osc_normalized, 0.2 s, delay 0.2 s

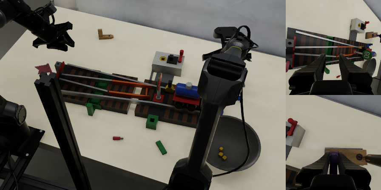R 518 -243 116, 47 22 -85, 41 -91 -1, 16. L 291 247 207, 40 -43 -81, 28 -78 56, 28. Camera -360 -317 960, 57 25 -78, 40 -92 0

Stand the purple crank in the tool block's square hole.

[-0.001, -0.002, -0.033, 0.000, 0.000, 0.000, 1.00, 0.000, 0.000, 0.000, 0.000, 0.000, 0.000, 0.43]
